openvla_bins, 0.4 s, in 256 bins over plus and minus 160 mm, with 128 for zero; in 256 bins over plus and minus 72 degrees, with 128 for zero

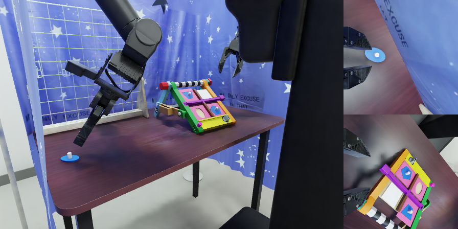R 262 -198 937, -33 94 0, -94 -33 8, 60. L -265 71 568, -57 81 16, -16 -30 94, 33. Camera 281, -1 -96 -27

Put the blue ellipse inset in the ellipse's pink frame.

128 128 128 128 128 128 143 118 140 128 126 131 129 77
